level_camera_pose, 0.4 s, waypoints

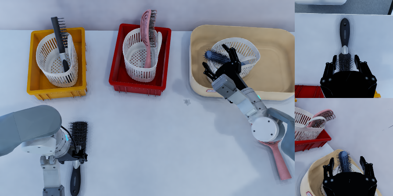R 215 699 466, -40 10 91, 63 -69 35, 71. L -193 778 177, 0 100 2, -100 0 -2, 47. Camera 852, 2 90 43, 100 -2 0
R554675366460510591563431535071 L452694294500600502400500498047

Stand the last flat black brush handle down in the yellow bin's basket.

R556674360460510591563431535072 L451706293501600500400501497047
